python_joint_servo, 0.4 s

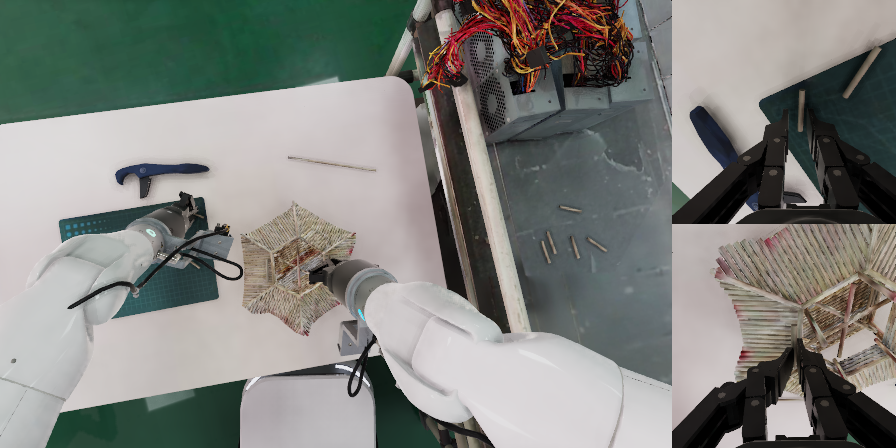R joints 103 -77 -103 75 -101 -60 -27, 432 -39 139, 14 16 -98, -6 99 16, 4. L joints -84 75 87 -30 108 47 -1, 538 242 18, 27 1 -96, -90 36 -25, 14. Camera 452 1 865, 7 -7 -100, -1 -100 7
right.servo_j([1.793, -1.348, -1.802, 1.303, -1.765, -1.040, -0.473])
right.gripper.move(0.004)
left.servo_j([-1.466, 1.302, 1.518, -0.532, 1.889, 0.820, -0.010])
left.gripper.move(0.014)

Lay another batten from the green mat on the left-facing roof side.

right.servo_j([1.775, -1.347, -1.799, 1.292, -1.775, -1.036, -0.478])
right.gripper.move(0.003)
left.servo_j([-1.461, 1.308, 1.517, -0.522, 1.886, 0.818, -0.004])
